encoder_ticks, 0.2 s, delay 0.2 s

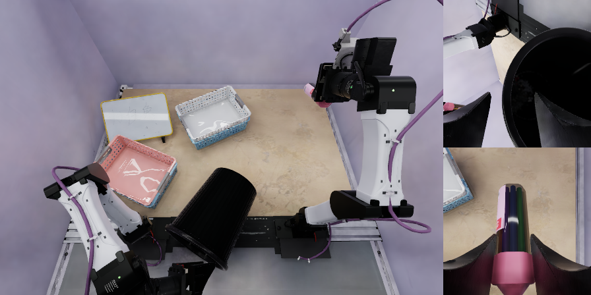R joints 0 86 121 -72 0 -1, 341 -300 390, 79 1 -61, 1 -100 0, 41. L joints -145 67 58 -46 -45 49, -126 50 217, 9 -80 -60, 5 60 -80, 55. Camera -110 10 857, 48 -1 -87, 0 -100 0
2051,3029,3429,1225,2046,2038,41,402,2811,2707,1524,1540,2607,55

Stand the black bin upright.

2051,3029,3429,1225,2046,2038,0,397,2812,2667,1604,1556,2660,56
